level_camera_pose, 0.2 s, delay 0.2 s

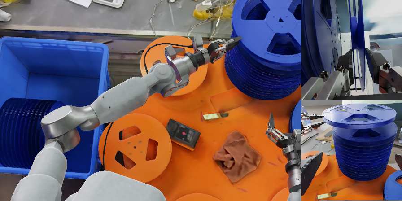R 412 1169 449, 4 27 96, 100 3 -5, 100. L 294 1209 728, 89 1 46, 1 -100 0, 18. Camera 1567, 0 92 39, 100 0 0
R603792362504527596600503495100 L573802432589501546501400500018

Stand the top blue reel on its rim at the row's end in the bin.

L566801431589502546502400500000
